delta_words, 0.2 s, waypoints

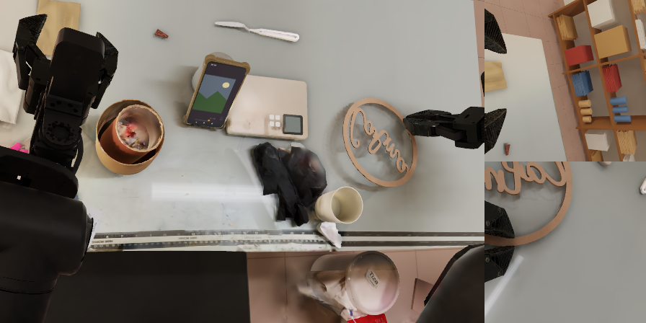R 689 839 264, -37 88 28, 81 17 56, 11. L -21 685 307, 4 49 87, 98 16 -14, 70. Camera 866, 33 93 17, 94 -33 0

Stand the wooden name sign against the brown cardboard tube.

R left 20 up 20 tipnear 3 ccw 1 tipleft 3 close 11 L right 20 up 10 near 20 tipaway 5 cw 3 tipleft 4 close 14
